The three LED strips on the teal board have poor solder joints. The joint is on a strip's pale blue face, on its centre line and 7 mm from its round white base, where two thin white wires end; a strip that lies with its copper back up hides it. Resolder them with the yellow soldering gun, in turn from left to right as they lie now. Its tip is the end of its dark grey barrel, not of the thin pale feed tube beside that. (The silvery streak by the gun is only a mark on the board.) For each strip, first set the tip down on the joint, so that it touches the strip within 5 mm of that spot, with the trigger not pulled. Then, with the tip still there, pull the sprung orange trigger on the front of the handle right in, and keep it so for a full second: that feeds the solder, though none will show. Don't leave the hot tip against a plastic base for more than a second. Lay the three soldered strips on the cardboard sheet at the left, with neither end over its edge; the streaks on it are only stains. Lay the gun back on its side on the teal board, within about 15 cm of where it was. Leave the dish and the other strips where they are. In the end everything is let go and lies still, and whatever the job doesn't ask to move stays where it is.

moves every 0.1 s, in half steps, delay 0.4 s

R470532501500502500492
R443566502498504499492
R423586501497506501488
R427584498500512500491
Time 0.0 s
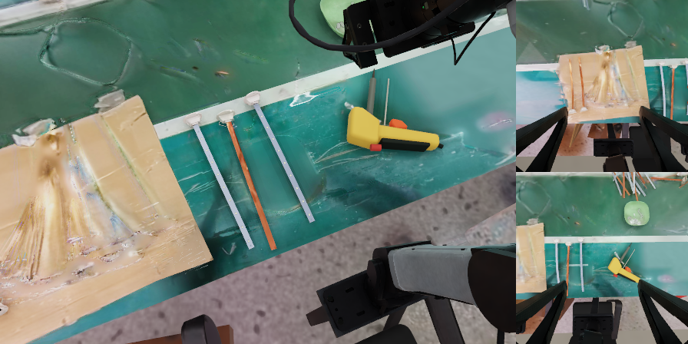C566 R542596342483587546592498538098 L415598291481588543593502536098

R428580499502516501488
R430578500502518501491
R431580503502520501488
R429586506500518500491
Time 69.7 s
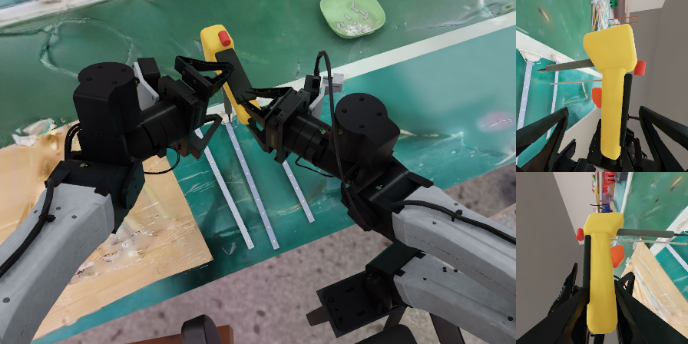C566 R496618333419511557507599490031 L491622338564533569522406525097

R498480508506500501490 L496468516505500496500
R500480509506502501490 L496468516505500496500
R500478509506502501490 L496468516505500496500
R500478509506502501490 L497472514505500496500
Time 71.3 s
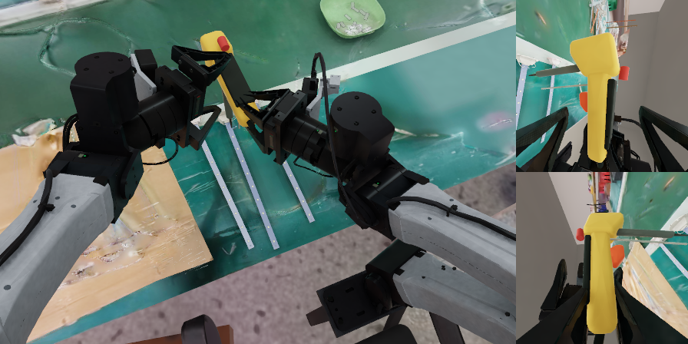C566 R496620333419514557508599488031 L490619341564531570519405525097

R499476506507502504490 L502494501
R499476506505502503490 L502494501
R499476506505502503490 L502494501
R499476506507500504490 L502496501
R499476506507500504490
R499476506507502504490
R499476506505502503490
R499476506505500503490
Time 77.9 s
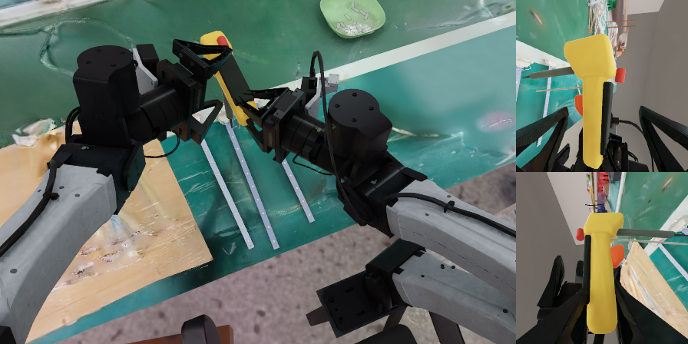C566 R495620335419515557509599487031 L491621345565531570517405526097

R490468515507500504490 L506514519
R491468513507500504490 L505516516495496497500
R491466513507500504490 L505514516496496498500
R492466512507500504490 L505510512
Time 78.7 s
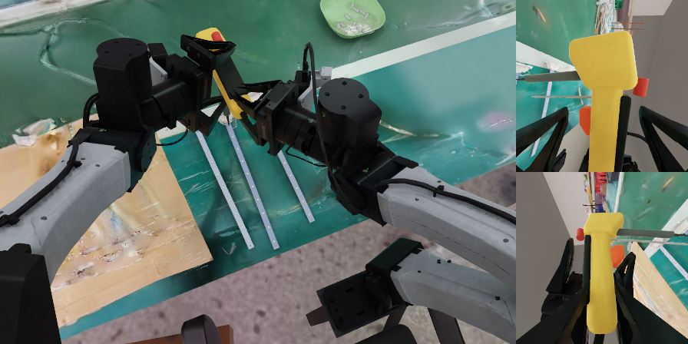C566 R493621337419517557511598485031 L492626351565533569514406531097

R497486505 L501504503
R498486504 L501504503
R498486504 L501504503
R498486504 L501504503
R498486504 L501504503
R498486504
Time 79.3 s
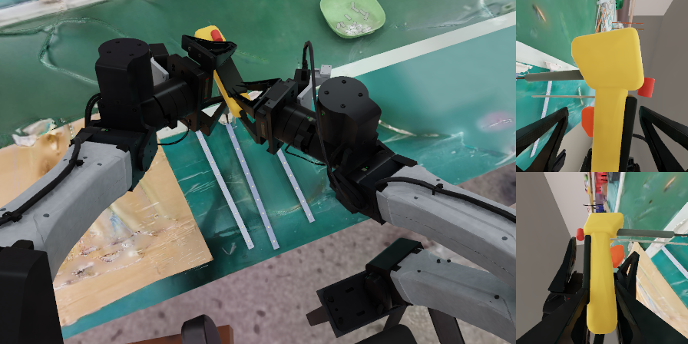C566 R493621338419517557510598486031 L492626351565533569514406531097

R498486504
R498488504
R498490504
R499492502
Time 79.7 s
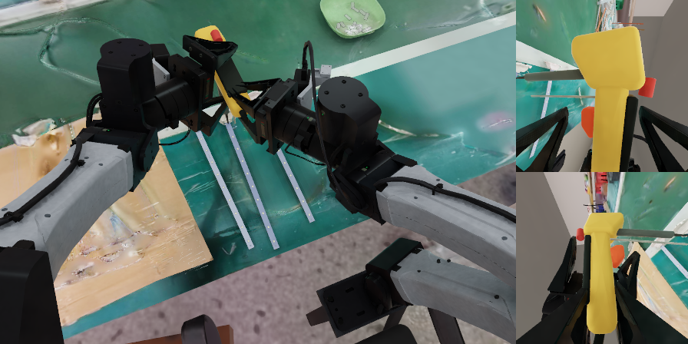C566 R493621338419517557510598486031 L492627351565533569514406532097

R499492502
R499492502
R499492502
R499492502
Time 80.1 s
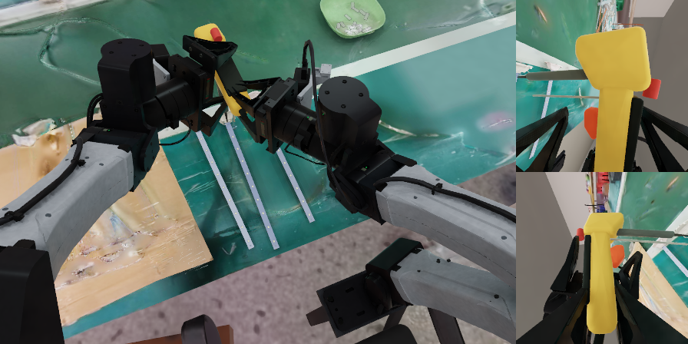C566 R493620338419516557510599487031 L492627351564533569514406532097

R499492502
R499492502
R499492502
R499492502
R499492502
R496486507
R494480512
R492486516
R493498514499502497490
R495506509
R499502506
R501504503
R503510499496500498490
R503514499
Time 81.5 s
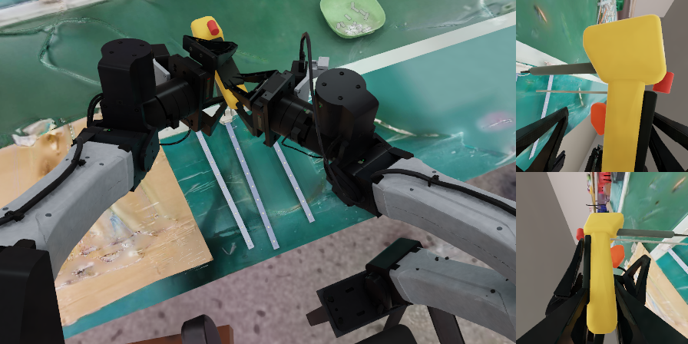C566 R492619340419515557510599487031 L492627351564533569514406532097

R503514499
R501514498
R501514498
R501514498
R501512498
R501512498
R503512499
R501512498
R501512498
R501512498
R501512498
R501512498
R501512498
R505514494
R510514489
R511514488
R511516488
R512518486
R514520487
R514518487496498498490
R510514489
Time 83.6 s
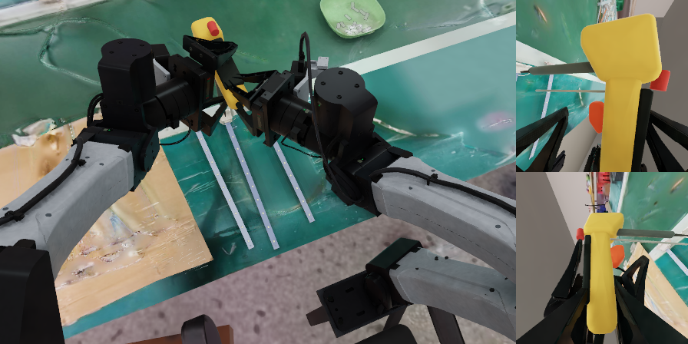C566 R492619340419516557510599487031 L492627351564533569514406532097

R508512488
R505512491
R503512495
R505512496
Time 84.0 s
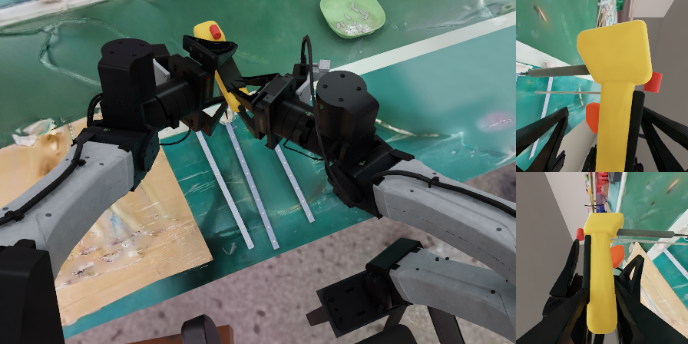C566 R493620339419516557510599487031 L492627351564533569514406532097

R505512496
R505514496
R505514496
R505514496
R505514496
R505514496
R503512495
R502510496
R502506496
R501504498
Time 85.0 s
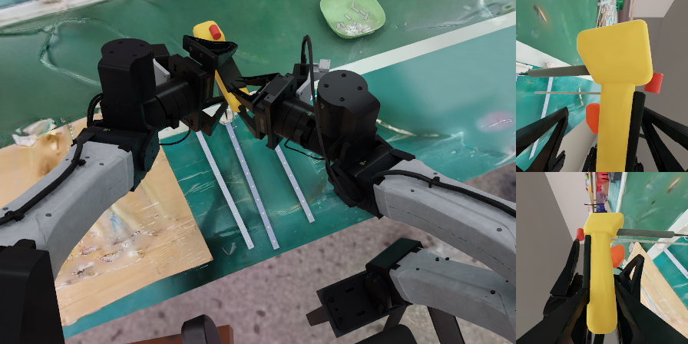C566 R493621339419516556511598486031 L492627351564533569514406532097

R501504498
R501504498
R501504498
R501504498
R501504498
R501504498
R501504498
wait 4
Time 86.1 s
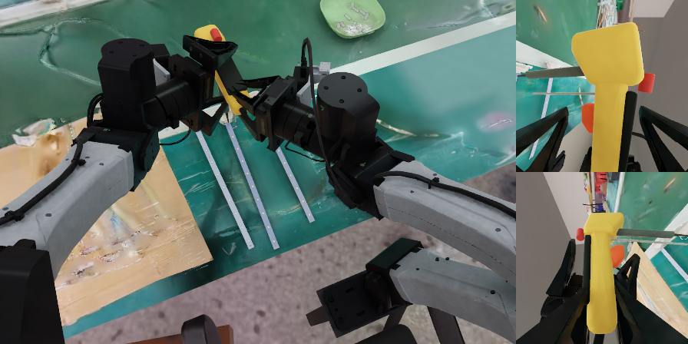C566 R493622339419517556511598485031 L492627351564533569514406532097

hold
R496492503 L499502502
R495488506 L498504504
R493484510502500501490 L499506506497500501500
R490484511 L498508508
R488484514 L495508509
R489482512 L495510504
R491476513 L496508503
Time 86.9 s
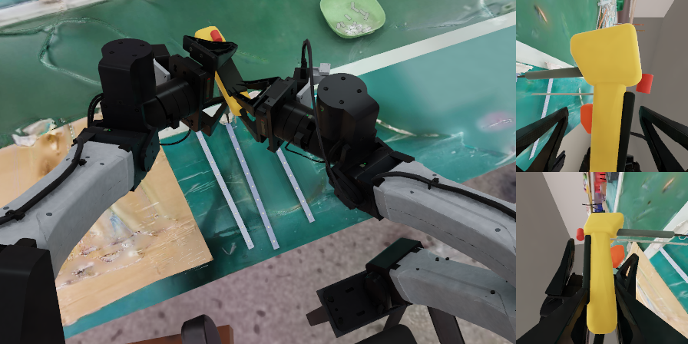C566 R493622339419518556511598485031 L492627351564533569514406532097

R493480510 L496502503
R494486508 L495502502
R495486506 L495502502
R496488507 L496502503
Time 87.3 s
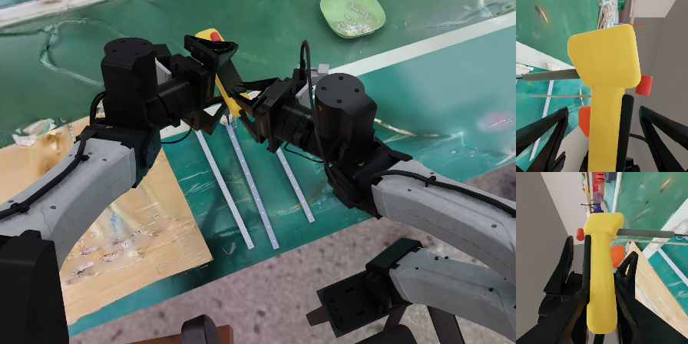C566 R493623339419519556512598484031 L493628352564534569514407533097

R496490507 L496502503
R496490507 L496502503
R495490506 L495500502
R495490506 L495500502
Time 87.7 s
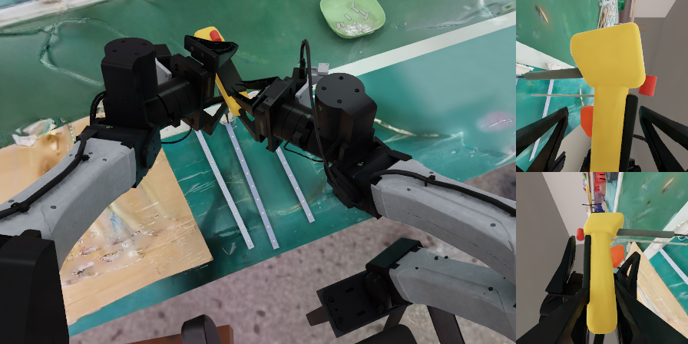C566 R493623339419518556511598485031 L493628352564534569514407533097

R496490507
R496490507
R495490506
R495490504
R495490506
R496490507
R496488507
R495496504500498500490
R494502503
R494506503
R495508504498500499490
R496512503
R498512504
R498510504
R499508502
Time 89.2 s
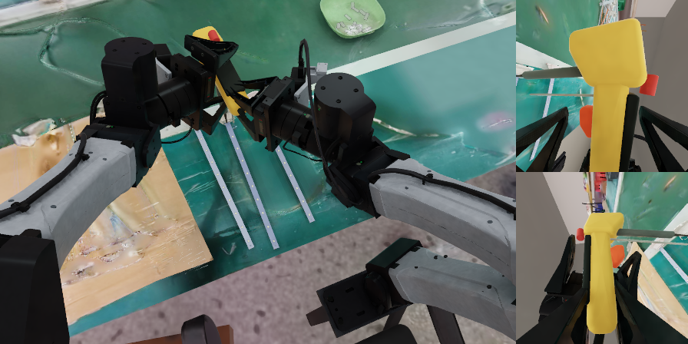C566 R492623339418517555511598486031 L493628352564534569514407533097

R499508502
R499508502
R499508502
R499508502
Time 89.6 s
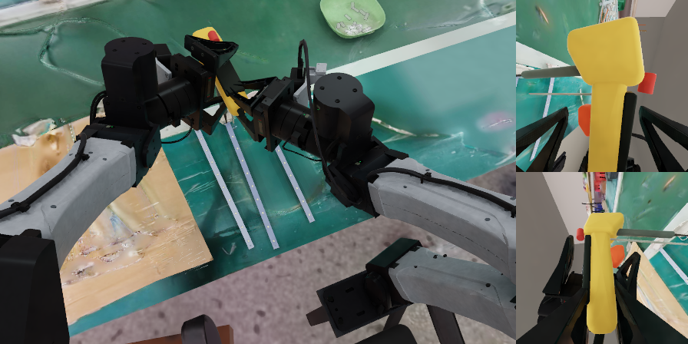C566 R492623340419518555511598485031 L493628352564534569514407533097

R497508501
R499508502
R499508502
R499508502
R499508502
R499506502
R499508502 L500500500500498500460
R499506502 L497500501500498500460
R499508502 L497500501500498500460
R500506500 L498500499500498500474
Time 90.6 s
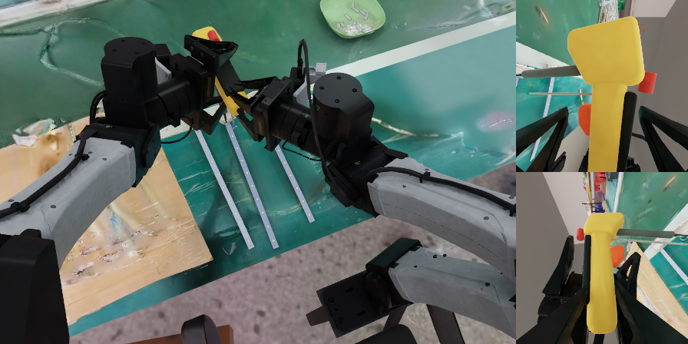C566 R492623340418517555511598485031 L492628352564534569514407533098

R500506500 L498498499502498501484
R501506503 L499506497498498499493
R501506503 L499506497498500499493
R501506503 L499504497498500499493
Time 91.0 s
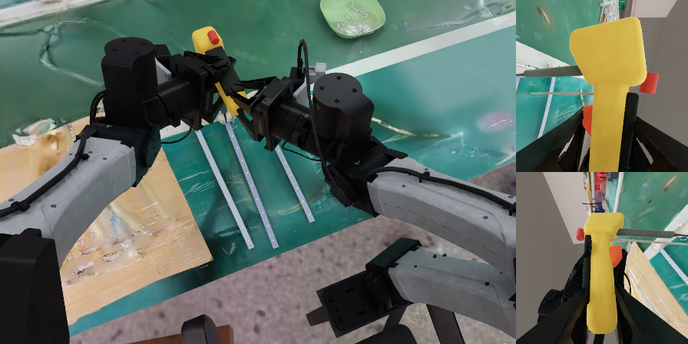C566 R492623340418517555511598486031 L492628353564534569514406532041

R500506500 L499504497
R500506500 L497502496
R500506500 L496500498
R500506500 L496498498
R500506500 L496498498
R501504503
R501506503
R502506501
R500506500
R500506500
R500506500
R502506501
R501506503
R502504501
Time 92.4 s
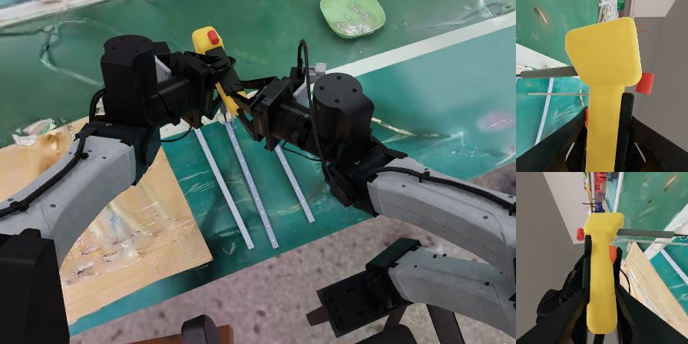C566 R492623340418517555511598485031 L492628353564534569515407533041

R500506500
R500504500
R500504500
R500504500
R500504500
R502504501
R501504503
R500504500
R500504500
R502504501 L500498500500498500540
R501504503 L500496500500498500540
R500504500 L505492498502500501540
R500504500 L515490497504504502519
R505478496504500502490 L510462480511504506508
R509452491512500508490 L502436465519504512500
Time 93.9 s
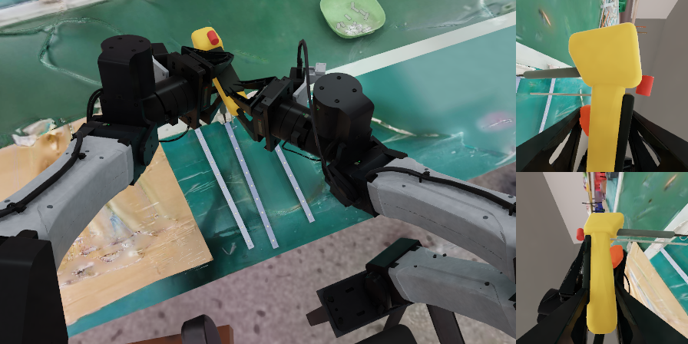C566 R492623340418517555511598485031 L490628353563535570513407535079

R513428484518500514490 L496408451526504516500
R515406479524500519490 L495408444528506519500
R518398473527500521490 L497422440525506522500
R521402473526500520490 L500434439524506524500
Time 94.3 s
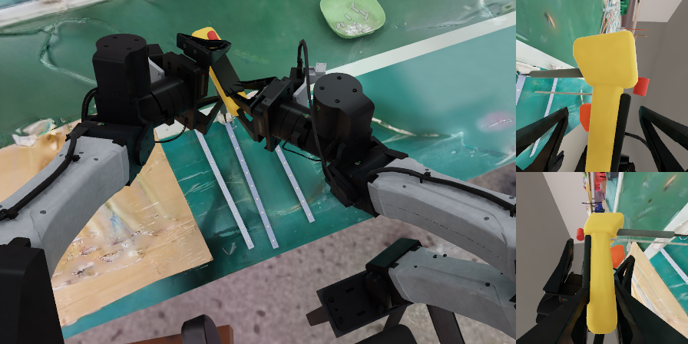C566 R492623339418518555512598485031 L489623351562535570513407535097

R523416485515500510490 L513450466515506515500
R526424498505502503490 L526462493508506506500
R531420514502504496490 L544476520496508498500
R534396517507502499490 L555472533496510491500
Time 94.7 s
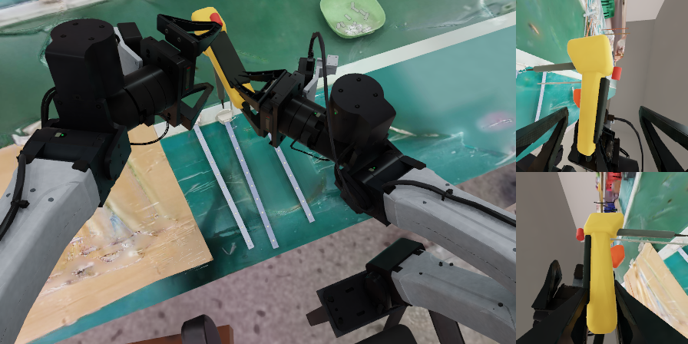C566 R494610336417504556503600497031 L487605340560530574520405523097

R526392511516500504490 L553482528497510492500
R510408498520496506490 L543514518496508495500
R498430490519494507490 L533530510498508499500
R498442490515494506490 L529536508500508500500
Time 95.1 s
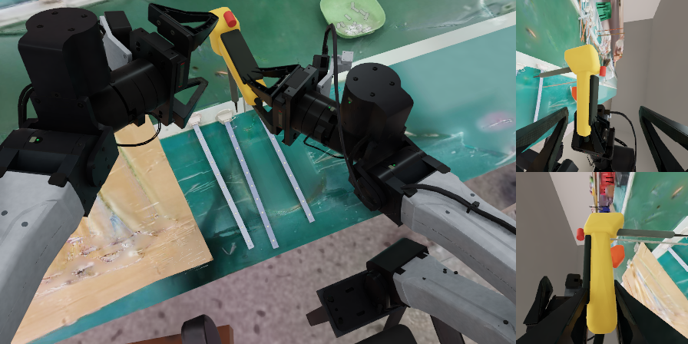C566 R500610338421516559509599487031 L488598340561529574520404522097

R499444493515496506490 L529540506499508502500
R499450493515496506490 L528552503495508502500
R501454494515498506490 L529552504495508502500
R501460494515498506490 L529554504495508502500
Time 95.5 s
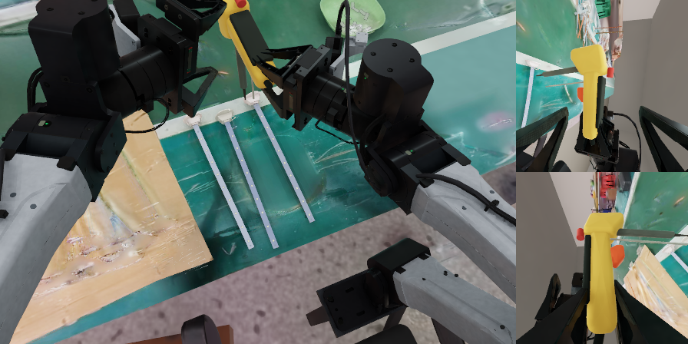C566 R501605339420514559509599489031 L490597342562527574517404521097

R501466494515498506490 L528558503494508503500
R501472494514498507490 L529558501494508503500
R501482494511498506490 L529554501496508503500
R501488494507498504490 L529546501496508503500
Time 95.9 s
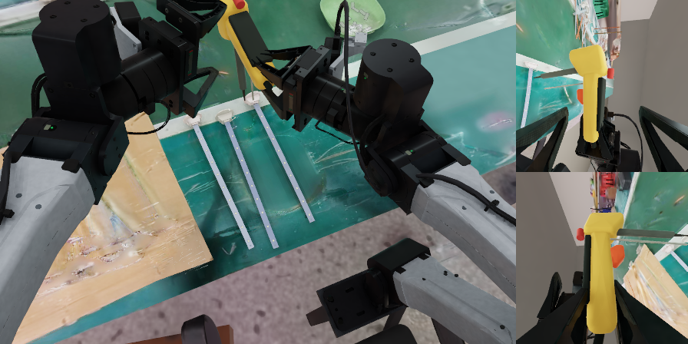C566 R501605339420514558510599489031 L490599342562527574516404521097

R501486494507498504490 L529542501495508504500
R501480494509498505490 L529538501495508504500
R501480494507498504490 L529538501495508504500
R501482494507498504490 L529538501496508503500
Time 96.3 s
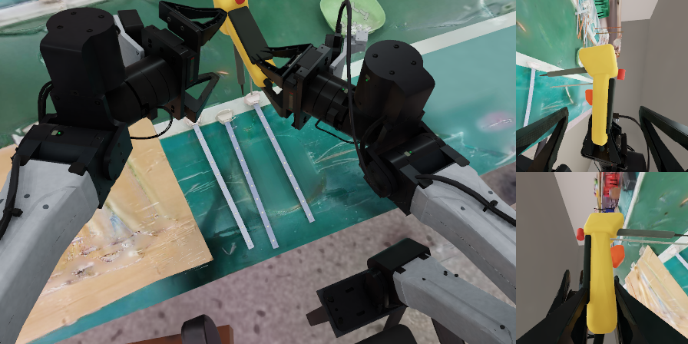C566 R501604339420512559508599491031 L490602342562527574516404521097

R501480494507498504490 L529538501496508503500
R501480494507498504490 L522532500496506503500
R501480494507498504490 L518522500498504504500
R501480494507498504490 L518518500
